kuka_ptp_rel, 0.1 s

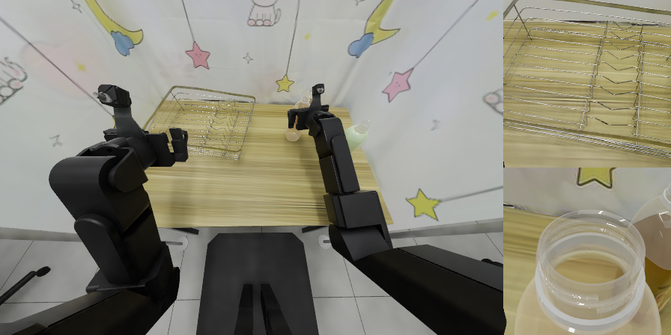R joints -19 7 8 -94 -10 0 44, 674 -170 140, 91 15 -39, 17 -99 0, 94. L joints 2 -9 2 144 7 6 -84, 451 228 255, 88 0 -47, 0 -100 0, 90. Torso joints 80. Base. Camera 217 26 508, 50 0 -87, -1 -100 0

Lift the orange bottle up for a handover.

R: GRIP(83.5)
L: GRIP(89.7)
